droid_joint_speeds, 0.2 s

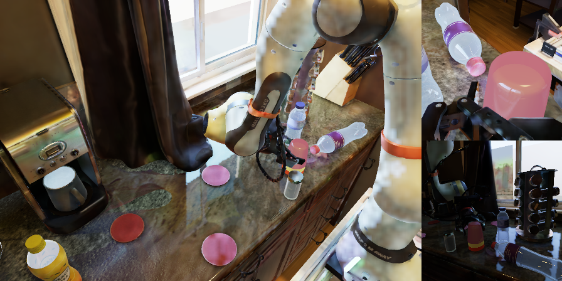R joints 1 23 4 -135 -44 99 -14, 309 -138 79, -55 -72 -42, -80 60 0, 88. Camera -7 548 749, 55 -50 -66, -67 -74 0

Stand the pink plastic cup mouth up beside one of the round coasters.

[0.00, 0.00, 0.00, 0.00, 0.00, 0.00, 0.00, 0.45]
